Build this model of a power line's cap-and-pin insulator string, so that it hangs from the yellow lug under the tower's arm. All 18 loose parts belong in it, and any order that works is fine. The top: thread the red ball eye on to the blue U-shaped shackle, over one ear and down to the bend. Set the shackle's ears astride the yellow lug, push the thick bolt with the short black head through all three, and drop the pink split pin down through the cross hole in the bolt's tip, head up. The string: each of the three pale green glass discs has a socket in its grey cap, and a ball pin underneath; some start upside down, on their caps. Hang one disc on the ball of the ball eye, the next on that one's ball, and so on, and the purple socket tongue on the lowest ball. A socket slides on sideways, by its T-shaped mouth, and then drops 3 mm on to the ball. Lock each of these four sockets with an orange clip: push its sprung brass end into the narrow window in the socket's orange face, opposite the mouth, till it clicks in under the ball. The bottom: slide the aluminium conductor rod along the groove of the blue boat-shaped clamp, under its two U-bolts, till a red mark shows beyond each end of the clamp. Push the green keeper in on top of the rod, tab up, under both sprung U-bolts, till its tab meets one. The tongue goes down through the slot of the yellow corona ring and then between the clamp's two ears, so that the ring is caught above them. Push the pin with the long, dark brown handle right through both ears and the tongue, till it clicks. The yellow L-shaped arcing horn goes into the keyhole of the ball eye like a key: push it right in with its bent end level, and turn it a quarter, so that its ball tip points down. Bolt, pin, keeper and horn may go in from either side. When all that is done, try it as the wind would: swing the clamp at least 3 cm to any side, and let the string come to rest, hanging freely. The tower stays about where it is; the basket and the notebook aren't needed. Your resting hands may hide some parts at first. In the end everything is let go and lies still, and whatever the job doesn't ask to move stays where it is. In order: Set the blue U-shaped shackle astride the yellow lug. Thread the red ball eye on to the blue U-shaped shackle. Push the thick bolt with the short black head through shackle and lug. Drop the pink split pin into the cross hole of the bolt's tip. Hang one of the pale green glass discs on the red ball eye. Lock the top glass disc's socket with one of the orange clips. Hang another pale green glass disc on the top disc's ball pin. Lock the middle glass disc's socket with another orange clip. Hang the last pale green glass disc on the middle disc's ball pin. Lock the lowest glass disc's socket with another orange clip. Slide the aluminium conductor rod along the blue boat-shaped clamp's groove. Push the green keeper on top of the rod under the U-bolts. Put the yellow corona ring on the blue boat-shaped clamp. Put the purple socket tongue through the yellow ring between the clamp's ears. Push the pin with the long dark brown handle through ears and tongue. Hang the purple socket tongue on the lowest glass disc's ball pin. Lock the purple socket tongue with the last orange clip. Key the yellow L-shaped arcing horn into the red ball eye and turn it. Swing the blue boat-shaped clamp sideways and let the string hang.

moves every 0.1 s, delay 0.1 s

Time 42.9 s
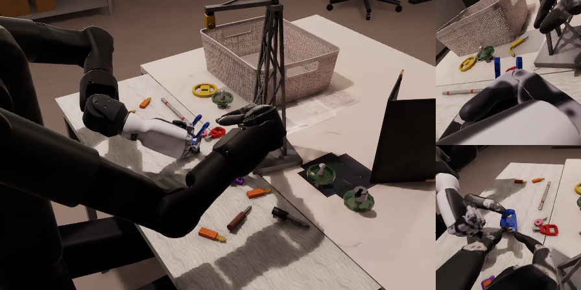C535 R500640473420541543553516583017e480632391 L485652476548532582568545442031e424616514

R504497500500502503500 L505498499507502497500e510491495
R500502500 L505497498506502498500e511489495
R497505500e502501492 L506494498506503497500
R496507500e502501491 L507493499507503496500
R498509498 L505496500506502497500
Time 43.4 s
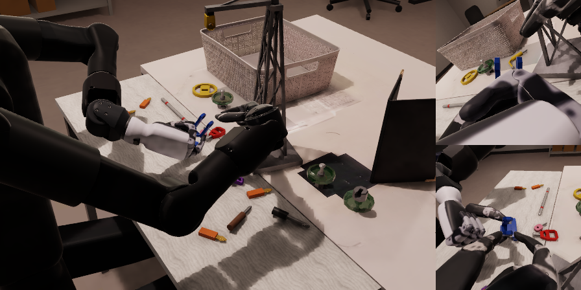C535 R499640474419538544553517583016e482631390 L487651476553521582568548444031e427614513

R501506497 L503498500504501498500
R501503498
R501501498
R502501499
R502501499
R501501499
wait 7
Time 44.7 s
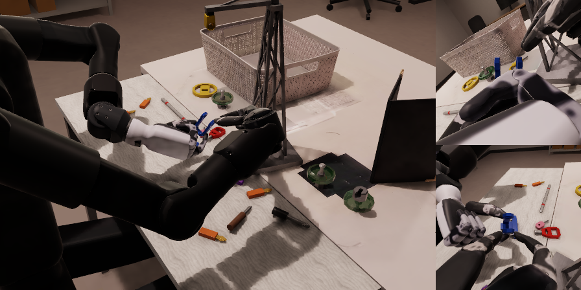C535 R499641473420539545554517582016e481632389 L488650476554518582568549445031e427614513

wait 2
L502502508492500497500
L503504516485501493500
L500506527483500491500
L498506533484500491500
Re505496495 L493501536488504489500e450512529
Re506495494 L488496539492506486500e443512528
